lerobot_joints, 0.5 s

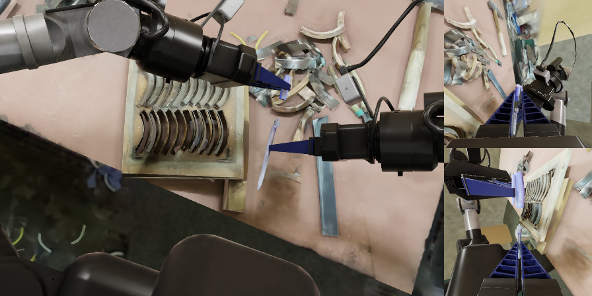R joints 86 -140 -98 -97 -165 65 -97, 325 -56 170, -18 86 -47, 30 -41 -86, 7. L joints 94 146 108 -105 159 28 81, 417 -33 198, 20 -93 -31, -15 -34 93, 17. Camera 141 47 854, 22 -3 -98, 32 -94 10
{"right_j1.pos": 85.7, "right_j2.pos": -140.3, "right_j3.pos": -98.1, "right_j4.pos": -96.8, "right_j5.pos": -164.9, "right_j6.pos": 65.3, "right_j7.pos": -97.1, "right_grip.pos": 7, "left_j1.pos": 93.9, "left_j2.pos": 145.9, "left_j3.pos": 107.7, "left_j4.pos": -105.0, "left_j5.pos": 159.1, "left_j6.pos": 28.3, "left_j7.pos": 81.0, "left_grip.pos": 17}

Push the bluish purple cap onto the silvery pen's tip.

{"right_j1.pos": 84.8, "right_j2.pos": -143.6, "right_j3.pos": -98.4, "right_j4.pos": -91.4, "right_j5.pos": -163.8, "right_j6.pos": 70.0, "right_j7.pos": -98.8, "right_grip.pos": 0, "left_j1.pos": 93.8, "left_j2.pos": 145.3, "left_j3.pos": 107.3, "left_j4.pos": -106.6, "left_j5.pos": 159.1, "left_j6.pos": 27.2, "left_j7.pos": 80.9, "left_grip.pos": 0}
